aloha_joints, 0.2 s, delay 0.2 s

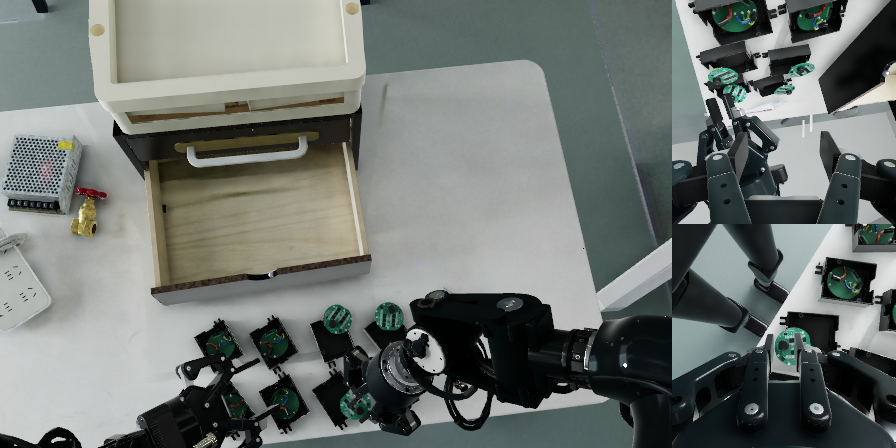R joints 73 -20 -16 83 30 -10 -42, 245 -70 62, -22 34 -91, 84 54 0, 23. L joints -64 40 30 -109 131 15 19, 281 60 151, 39 -75 -53, 92 32 21, 61. Camera 193 -29 1048, 32 -3 -95, -10 -100 0
[-1.117, 0.697, 0.520, -1.896, 2.280, 0.265, 0.334, 0.70, 1.270, -0.345, -0.286, 1.457, 0.525, -0.173, -0.732, 0.27]

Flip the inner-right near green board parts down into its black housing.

[-1.117, 0.697, 0.520, -1.896, 2.280, 0.265, 0.334, 0.71, 1.270, -0.297, -0.357, 1.410, 0.562, -0.137, -0.674, 0.26]
